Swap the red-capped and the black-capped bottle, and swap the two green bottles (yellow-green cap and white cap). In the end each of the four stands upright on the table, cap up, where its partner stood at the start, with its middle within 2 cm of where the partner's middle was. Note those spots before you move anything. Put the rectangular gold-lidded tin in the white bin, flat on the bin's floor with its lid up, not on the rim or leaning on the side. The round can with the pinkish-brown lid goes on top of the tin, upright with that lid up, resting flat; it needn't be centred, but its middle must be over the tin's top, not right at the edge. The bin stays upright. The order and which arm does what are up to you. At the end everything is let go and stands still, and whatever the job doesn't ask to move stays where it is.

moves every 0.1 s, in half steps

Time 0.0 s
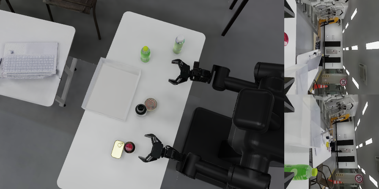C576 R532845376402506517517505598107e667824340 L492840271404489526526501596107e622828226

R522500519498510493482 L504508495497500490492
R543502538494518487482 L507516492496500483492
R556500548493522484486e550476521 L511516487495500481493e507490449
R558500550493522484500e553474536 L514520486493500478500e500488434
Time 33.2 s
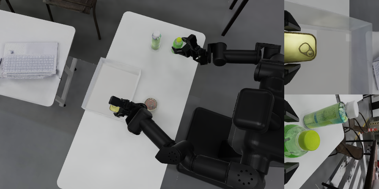C576 R551866429438549562571501570087e666811381 L461875327445582517530500595068e544795261

R524486473499500497513 L523448492
R517488483 L517466496
R515490482499502497500 L522466498502502505500
R513478477 L537454493503502510500e501524432
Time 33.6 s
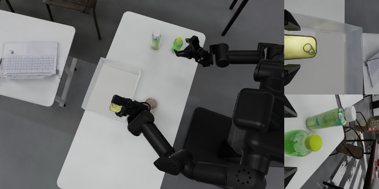C576 R554862425439549562572501569094e670810381 L465865326443580518530500595069e544800250

R512472470500502500500 L542448493505502510500e503522426
R505472470501504498494 L549454491502504511529
R496472471499506497494 L557458497504504512529
R489468468498506499500 L560460495505502510519
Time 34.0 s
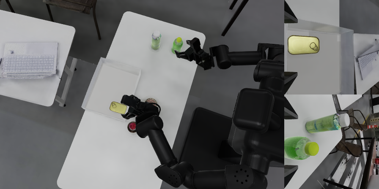C576 R554855419442549565575500567089e670810380 L474854325436574521531500595096e545804237

R480472473500506500500 L565468493505502510505
R475476475500504500500 L568472492504502512500
R472476478498504499500 L570478491504502512500
R466480482497506501500 L573486490505504510500
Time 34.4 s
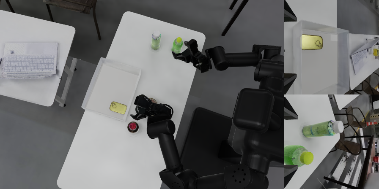C576 R549850415445549567577500563089e665813379 L487847323429567524532500595098e551809229

R458484486499506502500 L575496484505502510500
R458488488500506500500 L576500482503502510500
R455492495500506500500 L577510483503504510500
R454496502498506499500 L574518482504502512500
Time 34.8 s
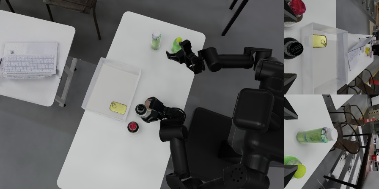C576 R541847414448549570580501560089e656817378 L501845320424558527533499594098e557814221

R457498505 L570526480503502510500e553530469
R475500503500502500500 L546520488e539522483
R477506508500504500500e470512488 L529526492499500502500
R473514513499506497500 L520526493500500504500
